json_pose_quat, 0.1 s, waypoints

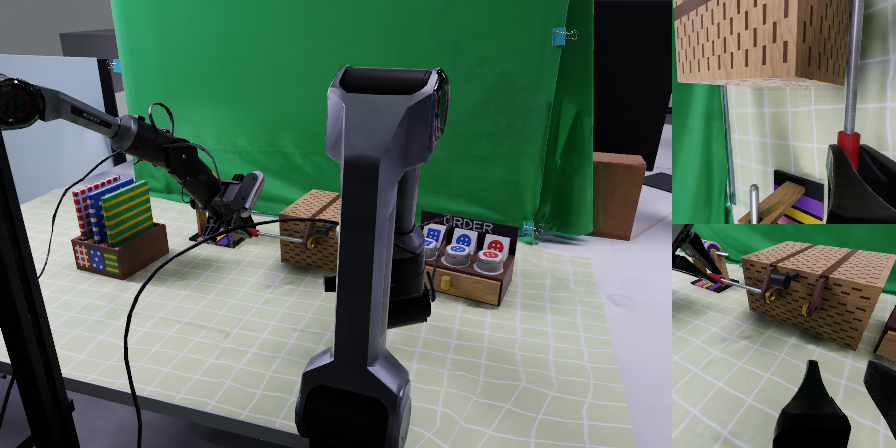R 352 -201 85, 83 44 -34, 47 -88 -1, 39. L 464 69 75, 53 -28 -80, -82 5 -56, 13. Camera -370 -413 490, 87 31 -39, 34 -94 0
{"right": {"position": [0.352, -0.201, 0.085], "rotation": [0.142, -0.794, -0.197, -0.558], "gripper": 0.039}, "left": {"position": [0.464, 0.069, 0.075], "rotation": [0.113, -0.623, 0.715, -0.296], "gripper": 0.013}}

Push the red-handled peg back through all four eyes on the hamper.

{"right": {"position": [0.351, -0.200, 0.084], "rotation": [0.139, -0.794, -0.201, -0.557], "gripper": 0.040}, "left": {"position": [0.464, 0.061, 0.076], "rotation": [0.114, -0.623, 0.715, -0.295], "gripper": 0.000}}
